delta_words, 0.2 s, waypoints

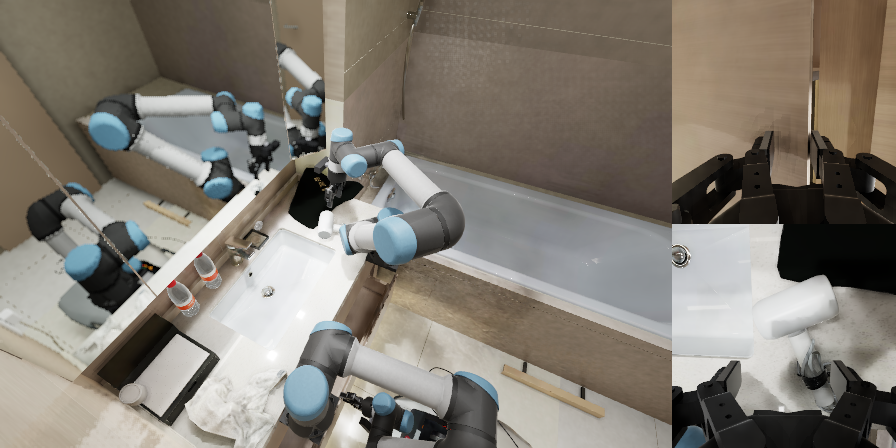R -6 906 927, -10 99 -10, 46 13 88, 70. L 43 1503 332, -77 50 39, -44 -87 23, 29. Camera 1742, 0 75 66, 100 0 0

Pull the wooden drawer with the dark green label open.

R right 3 down 9 away 3 ccw 3 tipleft 1 close 1 L right 18 near 9 tipaway 0 open 1
